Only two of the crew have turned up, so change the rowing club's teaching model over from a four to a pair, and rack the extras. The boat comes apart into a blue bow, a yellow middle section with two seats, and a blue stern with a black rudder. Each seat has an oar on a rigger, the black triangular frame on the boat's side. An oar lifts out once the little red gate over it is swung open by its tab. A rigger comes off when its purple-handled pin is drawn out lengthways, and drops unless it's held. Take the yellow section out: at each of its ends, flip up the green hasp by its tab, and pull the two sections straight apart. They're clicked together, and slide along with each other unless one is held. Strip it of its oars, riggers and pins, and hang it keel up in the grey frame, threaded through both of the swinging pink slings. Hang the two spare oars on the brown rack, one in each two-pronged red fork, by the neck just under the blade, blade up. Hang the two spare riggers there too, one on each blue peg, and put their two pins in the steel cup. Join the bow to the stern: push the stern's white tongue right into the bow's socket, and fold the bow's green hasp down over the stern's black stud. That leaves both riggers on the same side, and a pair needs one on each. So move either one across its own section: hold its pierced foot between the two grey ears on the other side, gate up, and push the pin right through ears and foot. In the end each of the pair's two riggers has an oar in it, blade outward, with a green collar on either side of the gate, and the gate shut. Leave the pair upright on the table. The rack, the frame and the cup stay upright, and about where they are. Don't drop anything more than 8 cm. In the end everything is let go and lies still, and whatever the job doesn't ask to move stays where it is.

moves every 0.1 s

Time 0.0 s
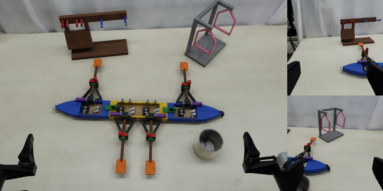C559 R574628302499523597600492503100 L424627299496523597600508502100

L506501502497505504500
L513502504493510509500
L516504505490513513500
L515503505490514516500
L514504505491514518500
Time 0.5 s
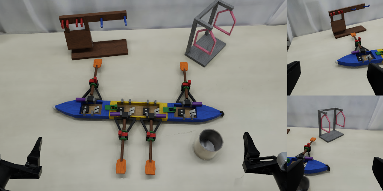C559 R574628302499523597600492503100 L429630300506534594597521486100

L513505505491514518500
L513505505491515518500
L513505505492515518500
L513505505492515518500
L513505505493515518500
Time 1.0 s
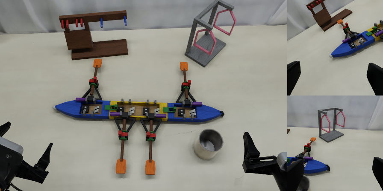C559 R574628302499523597600492503100 L434633302513547587585539466100

L513505505493516518500
L514505505493516518500
L514505505494516517500
L515506505494516516500
L515506505494517516460
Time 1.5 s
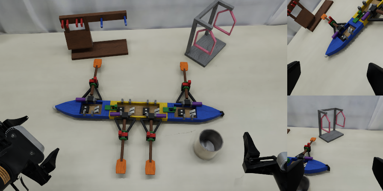C559 R574628302499523597600492503100 L439636303517559579563555445100

L516506505494517516460
L516506505495517516460
L516506505495516515460
L515506505496517516460
L514506506497517517463
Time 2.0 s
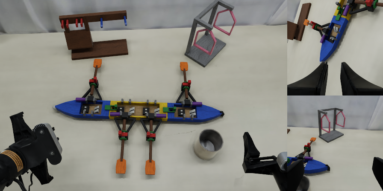C559 R574628302499523597600492503100 L445639305521570568531561427012

L514506506498518517479
L514506505498518517500
L514506505498518517500
L514507505498518517500
L515507506498518517500
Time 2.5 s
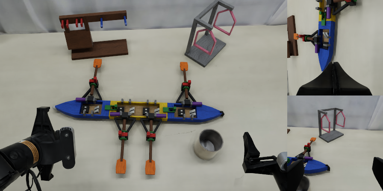C559 R574628302499523597600492503100 L451642307519578560497562421000

L515507506499518517500
L515507506499519517500
L514507506499519516500
L514507506500519516500
L515507506500519516500
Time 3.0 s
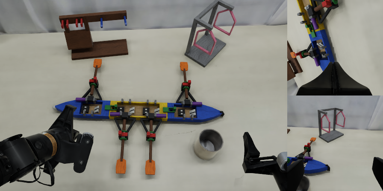C559 R574628302499523597600492503100 L457646309516583553462555425000

L515508506500519516500
L515508506500519516500
L515508505501519516500
L515507506501519516500
L514507506501520516500
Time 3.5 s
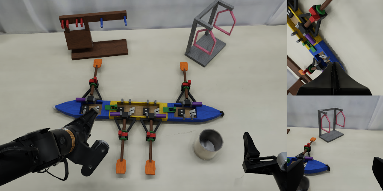C559 R574628302499523597600492503100 L463650311512586550433544440000

L514508506501520516500
L515508506501520516500
L515508506502520516500
L515508506502520516500
L515508506502520516500
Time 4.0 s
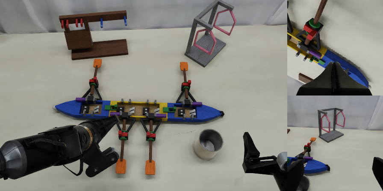C559 R574628302499523597600492503100 L470653314508587548412529463000

L515508507502520515500
L515508507502520515500
L510505505502513511500
L509505504502512510500
L508505504502511510500
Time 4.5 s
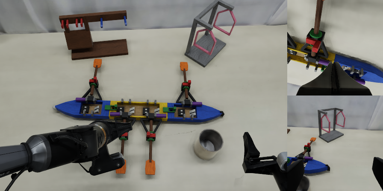C559 R574628302499523597600492503100 L475656316506587548403516482000

L508505504501512510500
L506503503501509508500
L505503503501508507500
L505503503501508507500
L506503504502509508500
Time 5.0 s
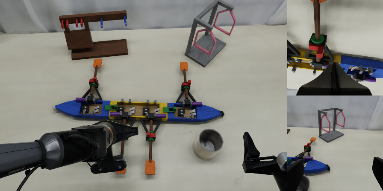C559 R574628302499523597600492503100 L478657317504587548400507495000

L507503504502510508500
L504502503501507506500
L502501502501504504500
L500500501501501503500
hold
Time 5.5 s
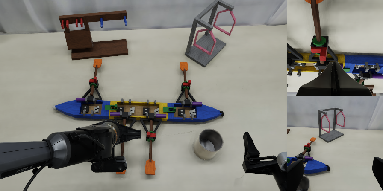C559 R574628302499523597600492503100 L480658318503587549400501505000

hold
hold
hold
hold
hold
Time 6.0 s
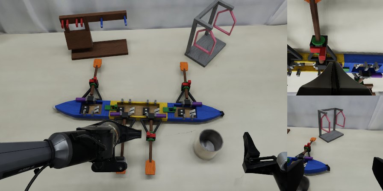C559 R574628302499523597600492503100 L479658318502587550400499504000

hold
hold
L500507501
L500514501
L501517501
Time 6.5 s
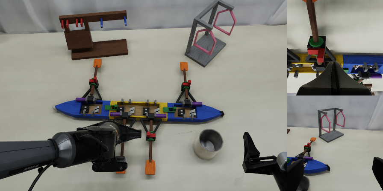C559 R574628302499523597600492503100 L479660318500586550400498503000

L500519500499500498500
L500513499
L500508499
L502503498
L504502498
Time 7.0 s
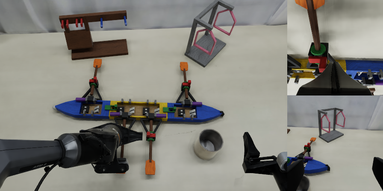C559 R574628302499523597600492503100 L480664318502587550400500504000

L506501498
L507499499
L506497498
L505495498
L506494497
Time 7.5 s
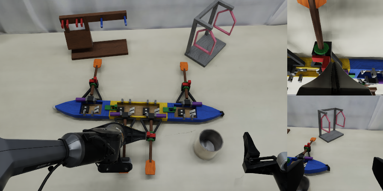C559 R574628302499523597600492503100 L482663319502586550400500504000

L508492497
L510492497
L513493497
L515495497
L517498497
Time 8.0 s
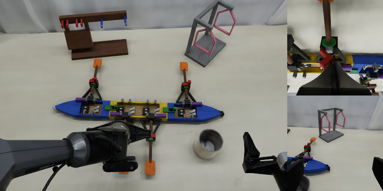C559 R574628302499523597600492503100 L486659318500586551400498503000

L517501497
L517503497
L517501497
L517497496
L523500496
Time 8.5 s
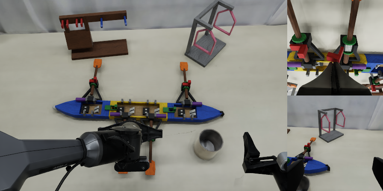C559 R574628302499523597600492503100 L494659318502586551400500504000

L530504496
L522514497
L511521497
L502516498
L502508499
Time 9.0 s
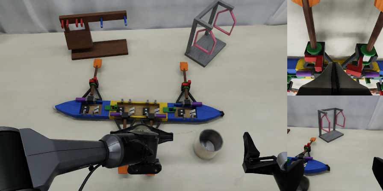C559 R574628302499523597600492503100 L500663318500587550400498503000

L504503499
L506501498
L508499498
L510497499
L508495498
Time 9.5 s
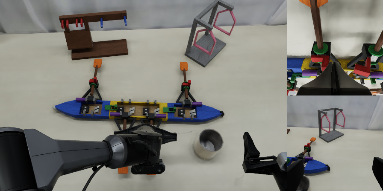C559 R574628302499523597600492503100 L503663318502586550400500504000

L506494498
L507493497
L509492497
L512493497
L514495496
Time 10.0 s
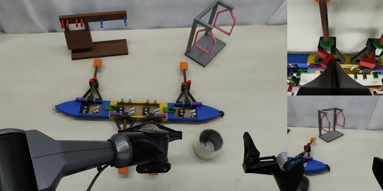C559 R574628302499523597600492503100 L506660318500586551400499503000

L516498496
L517501496
L516501496
L514500496
L500492493497501500500
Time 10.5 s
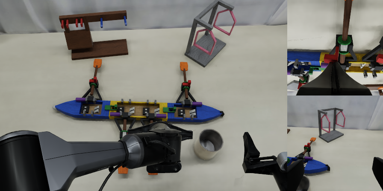C559 R574628302499523597600492503100 L512659317502586551400500504000

L489483490496501500500
L476483484495502500524
L466487480495503500524
L461493478494503500516
L461499478493503500500
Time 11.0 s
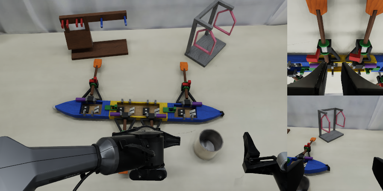C559 R574628302499523597600492503100 L501653310501589546400498507023

L463503479493503500500
L462505479493503500500
L474504486495502499500
L480511493494499500500
L484517498494498501500
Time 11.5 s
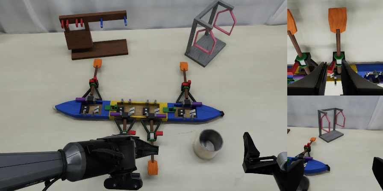C559 R574628302499523597600492503100 L489656305500592539400496509023

L484520500493497502500
L485520499494498502500
L488517499495498502500
L494513501496498500500
L500510504497498499500
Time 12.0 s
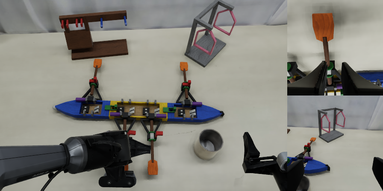C559 R574628302499523597600492503100 L484661306496594534400493506023

L503508506497499499500
L505506506498499498500
L506504507498499497500
L506504507499498497500
L505504506499498498500
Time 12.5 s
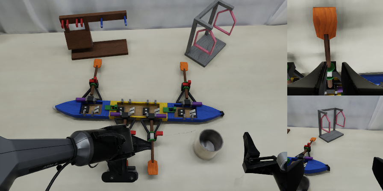C559 R574628302499523597600492503100 L485664308495595532400493505023

L504503504
L503501502
L502501501
hold
hold
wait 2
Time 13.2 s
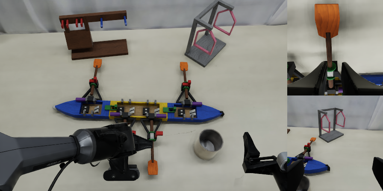C559 R574628302499523597600492503100 L485664309495595532400494504023

hold
hold
hold
hold
hold
L502503500499498499500
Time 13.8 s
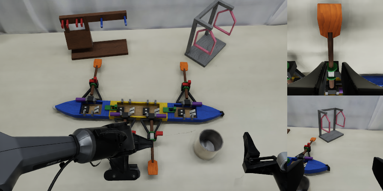C559 R574628302499523597600492503100 L486664309496595531400495503023

L504506501499496498500
L504509503500497498500
L503510504
L501510505
L500508504
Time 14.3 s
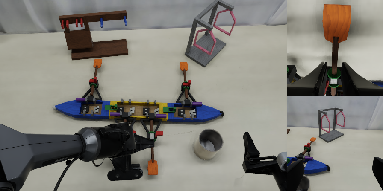C559 R574628302499523597600492503100 L487668310498595530400498500023

L499508504
L498508503
L497509503
L497509503
L497506502
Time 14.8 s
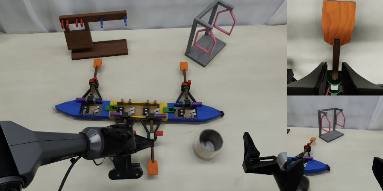C559 R574628302499523597600492503100 L487671311498595530400498500023

L497503502
L497501501500500501476
L497501501500500501476
L498501500500500501490
L498501500500500501493
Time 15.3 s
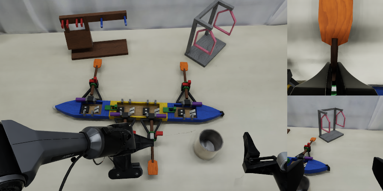C559 R574628302499523597600492503100 L487672311498595530400498500007

L498501500500500501493
L498501500500500501493
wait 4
L500491500
L499481500
L499472500
L501466500
L499468503501495496493
L497471507500490492493
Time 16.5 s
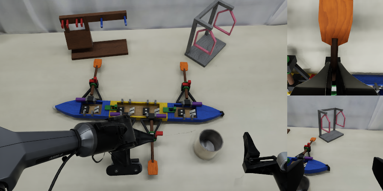C559 R574628302499523597600492503100 L486663312498595530400498499007

L494477511500485489493
L494482514500482486493
L494484515501480485493
L494486515501479484493
L494487515501479483493
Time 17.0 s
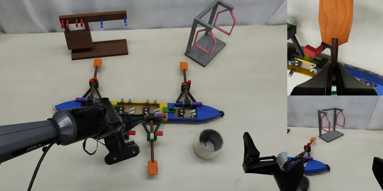C559 R574628302499523597600492503100 L482658318505595531405514474007

L494487515501479483493
L494486516501479483493
L494486516502479484493
L494485516502479484493
L494485517502479483493
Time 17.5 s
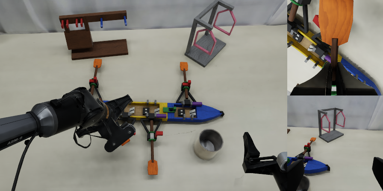C559 R574628302499523597600492503100 L478655324513593535418530451007

L494485517502479483493
L494485518503479483493
L493485518503479483493
L493485519503479483493
L493484519503480482493
